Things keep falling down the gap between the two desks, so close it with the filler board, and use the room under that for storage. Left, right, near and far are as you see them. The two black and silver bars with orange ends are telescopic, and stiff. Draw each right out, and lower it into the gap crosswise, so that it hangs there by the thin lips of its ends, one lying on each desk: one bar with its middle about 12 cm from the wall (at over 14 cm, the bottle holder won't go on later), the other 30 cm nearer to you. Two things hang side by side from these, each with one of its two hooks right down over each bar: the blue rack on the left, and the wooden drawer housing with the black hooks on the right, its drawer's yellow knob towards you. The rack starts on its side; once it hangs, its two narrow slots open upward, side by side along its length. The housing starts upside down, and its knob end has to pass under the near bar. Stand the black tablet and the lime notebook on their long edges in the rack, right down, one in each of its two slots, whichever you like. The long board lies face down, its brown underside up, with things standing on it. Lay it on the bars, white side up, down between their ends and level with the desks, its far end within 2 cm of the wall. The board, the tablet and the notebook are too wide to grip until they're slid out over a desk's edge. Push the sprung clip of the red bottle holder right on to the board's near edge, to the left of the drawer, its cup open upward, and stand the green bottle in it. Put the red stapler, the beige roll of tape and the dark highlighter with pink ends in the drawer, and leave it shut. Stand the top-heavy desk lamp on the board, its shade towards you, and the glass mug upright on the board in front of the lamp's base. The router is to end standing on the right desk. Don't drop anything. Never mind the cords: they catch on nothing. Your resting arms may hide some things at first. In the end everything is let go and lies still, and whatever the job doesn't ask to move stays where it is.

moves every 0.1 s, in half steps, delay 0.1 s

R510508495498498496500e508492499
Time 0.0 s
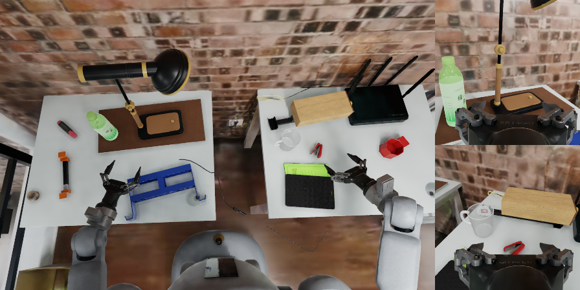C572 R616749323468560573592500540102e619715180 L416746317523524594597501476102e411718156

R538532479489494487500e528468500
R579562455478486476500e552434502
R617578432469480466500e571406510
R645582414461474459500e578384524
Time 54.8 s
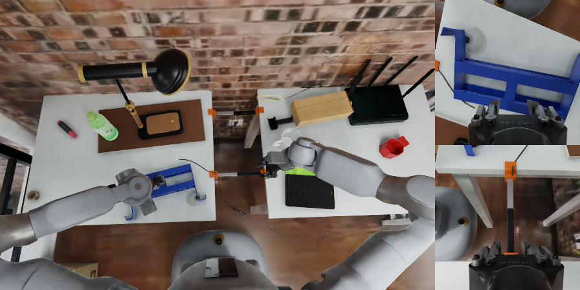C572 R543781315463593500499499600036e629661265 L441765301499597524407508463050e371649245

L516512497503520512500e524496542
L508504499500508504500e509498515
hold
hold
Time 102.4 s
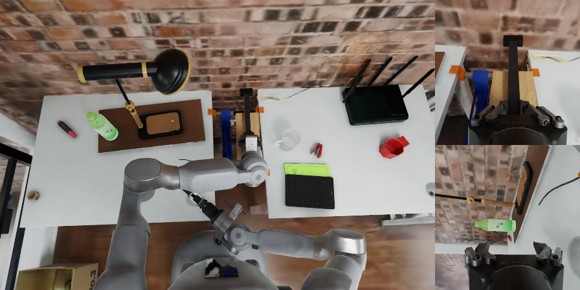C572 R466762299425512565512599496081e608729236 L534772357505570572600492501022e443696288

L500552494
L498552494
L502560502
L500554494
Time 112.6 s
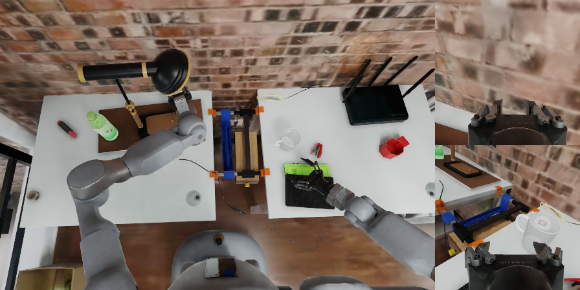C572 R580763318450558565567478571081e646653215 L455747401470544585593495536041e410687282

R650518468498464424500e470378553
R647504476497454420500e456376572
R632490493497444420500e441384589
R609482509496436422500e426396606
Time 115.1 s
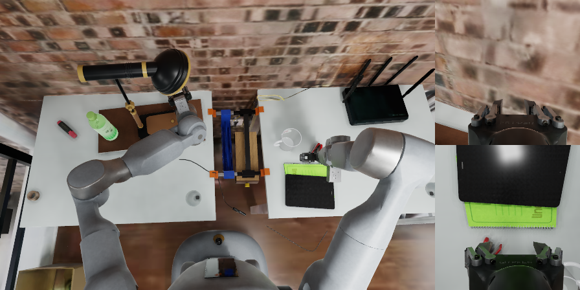C572 R599774325501597523400500503081e583616284 L455747401470544585593495536041e410687282

R506520503
R504538502e533532507
R500544496e535534507
R498534500
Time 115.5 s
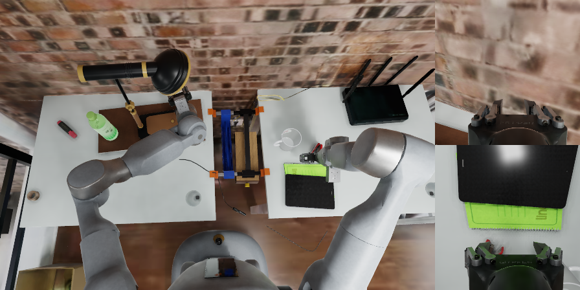C572 R600779325501597523400501503081e585619285 L455747401470544585593495536041e410687282

R500522500
R502518500
R500516502
R500516500
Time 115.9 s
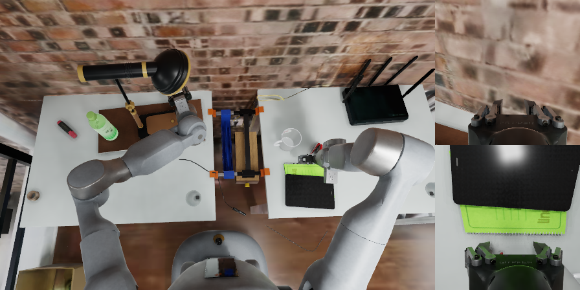C572 R600784325501597523400500503081e588623286 L455747401470544585593495536041e410687282

R500514500
R502514500e516514501
R500512500e516510499
R500510500
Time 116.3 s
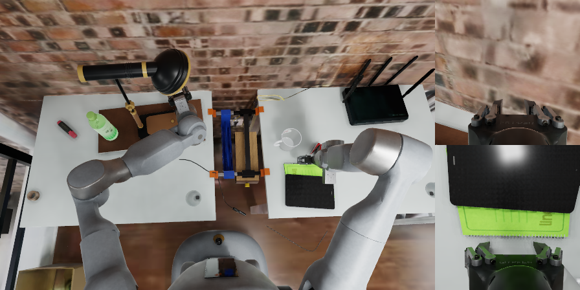C572 R600787325501597523400500503081e589626287 L455747401470544585593495536041e410687282

R500508500
R502504502
hold
hold
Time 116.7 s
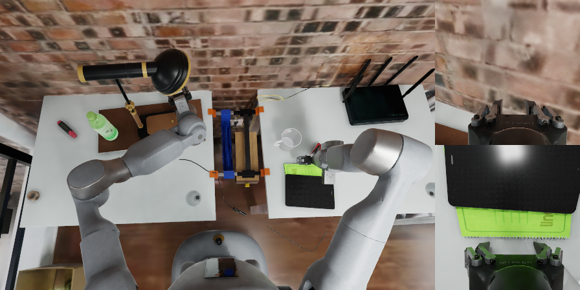C572 R600788326501597523400500503081e590627287 L455747401470544585593495536041e410687282

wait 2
R499500488
R500500478
R502500470
R504500470
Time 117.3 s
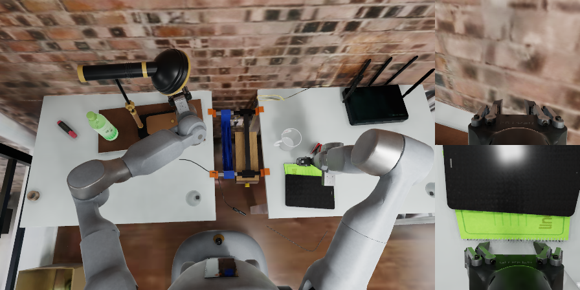C572 R600788324500597524400500503082e590626287 L455747401470544585593495536041e410687282

R505500467500504500500
R507502461498506500500
R507504457496506500500
R504504455496506498500
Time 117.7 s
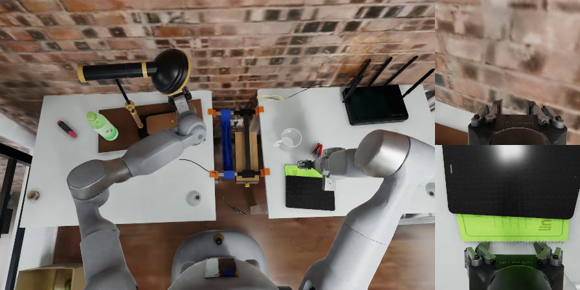C572 R600787321501597526400499505082e591625286 L455747401470544585593495536041e410687282

R502504454496504498500
R500506452494502500500
R500506454
R500506452
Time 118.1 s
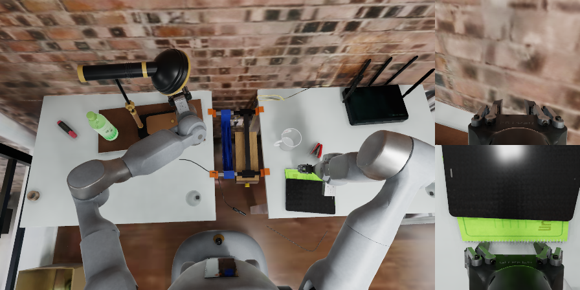C572 R600787316502597526400500506082e592624285 L455747401470544585593495536041e410687282

R498506450
R498506452494498500500
R496506452494496500500
R496506452496496500500
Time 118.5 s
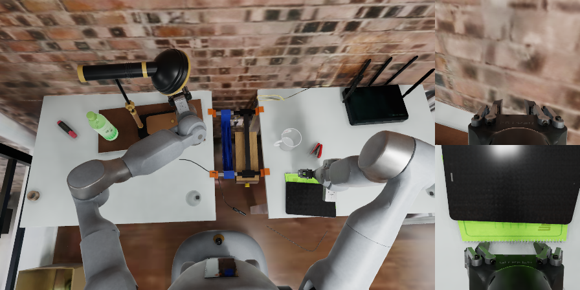C572 R600787311501597526400500505082e592624285 L455747401470544585593495536041e410687282

R496506450496494500500
R496506448494494500500
R497506458492498501500
R499508466492500501500
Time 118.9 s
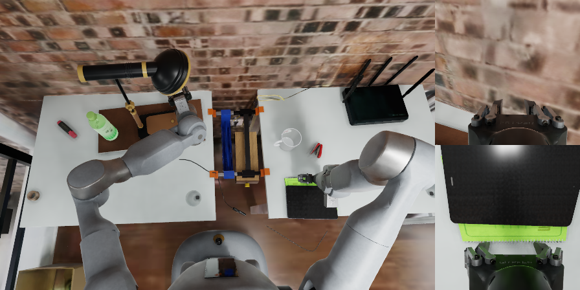C572 R599787308501596527400500501082e592623284 L455747401470544585593495536041e410687282

R498482476492500501500
R499458482494500500500
R500440498
R501434510
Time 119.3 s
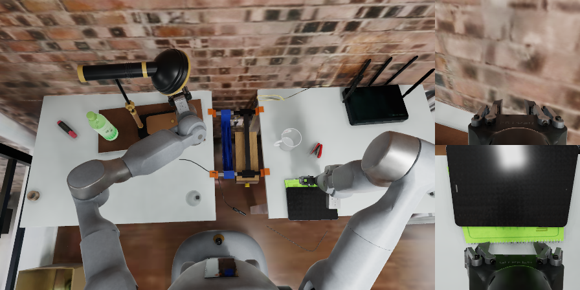C572 R599782305500597523400500501082e591619282 L455747401470544585593495536041e410687282

R501460508
R500486504
hold
hold
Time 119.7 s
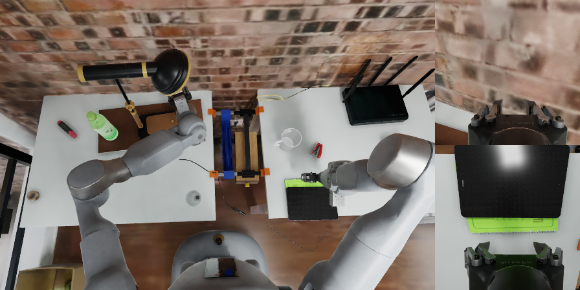C572 R599775306500597524400500501082e590613279 L455747401470544585593495536041e410687282

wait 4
R503524482
R503548466
R503550462
R500538476
R500522494
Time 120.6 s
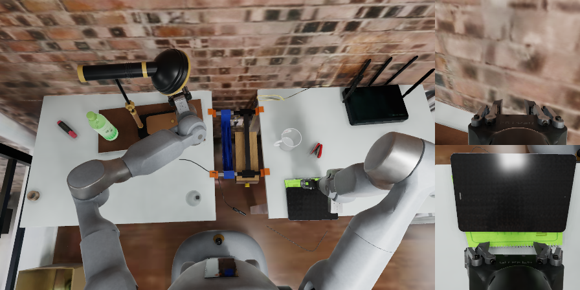C572 R600783301500597524400500501082e592618282 L455747401470544585593495536041e410687282

R500514498
R499506492
R500504480
R502502470
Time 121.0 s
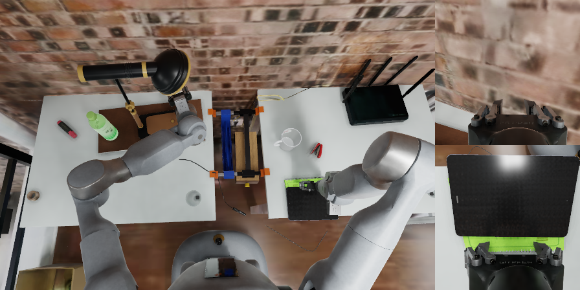C572 R599785299500597524400500500082e593621283 L455747401470544585593495536041e410687282

R503502468
R503502464
R503504458
R501504468
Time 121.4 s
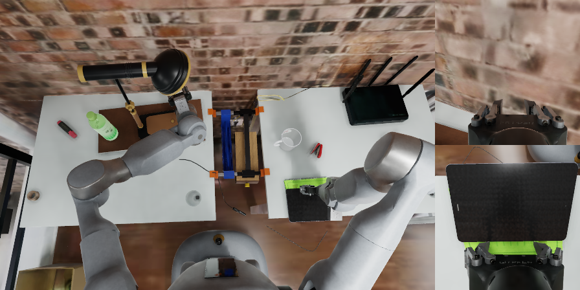C572 R599785295500597525400500500082e593620282 L455747401470544585593495536041e410687282

R501504486
R502480496
R500454504
R499438514
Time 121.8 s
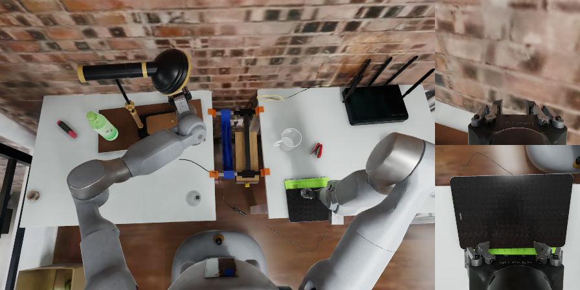C572 R600782292500597523400500501082e593618281 L455747401470544585593495536041e410687282

R501436514
R501462508
R500488506
hold
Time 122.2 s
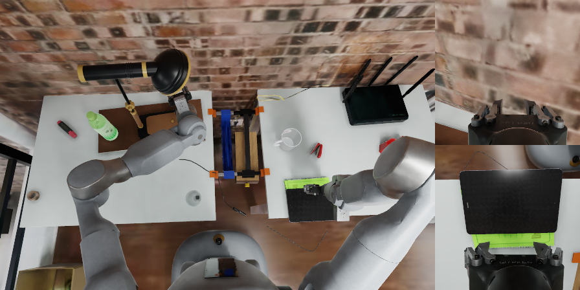C572 R600773294500597524400500500082e590609276 L455747401470544585593495536041e410687282

hold
R498522506
R499538514
R499542516
R499534516
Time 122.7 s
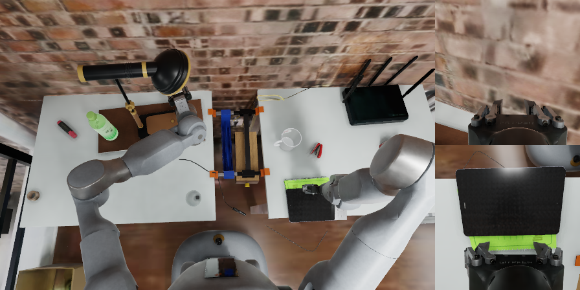C572 R599777295500597523400500501082e591613278 L455747401470544585593495536041e410687282

R499524512
R499520510
R501518508
R500516506
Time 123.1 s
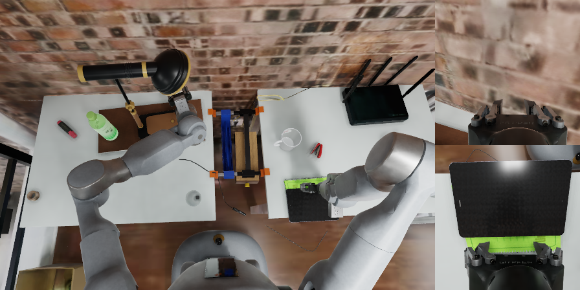C572 R599782297500597523400500500082e592618281 L455747401470544585593495536041e410687282

R500516506
R500512506
R500508504
R500508504
